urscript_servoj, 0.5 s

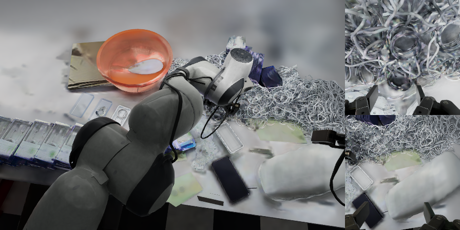R joints 15 -47 -20 -154 -21 126 18, 399 -360 345, 33 -6 -94, -17 -99 0, 88. L joints -32 55 -2 -68 2 121 -18, 628 -111 44, -2 0 -100, -29 -96 0, 66. Camera 152 30 898, 46 6 -89, 12 -99 0
servoj([0.2572, -0.8251, -0.3526, -2.6913, -0.3745, 2.2054, 0.3210]) # right
rq_move(0) # right
servoj([-0.5650, 0.9607, -0.0381, -1.1891, 0.0308, 2.1169, -0.3098]) # left
rq_move(64) # left

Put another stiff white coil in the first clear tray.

rq_move(1) # right
servoj([-0.5749, 1.0049, -0.0313, -1.1653, 0.0382, 2.1562, -0.3243]) # left
rq_move(65) # left
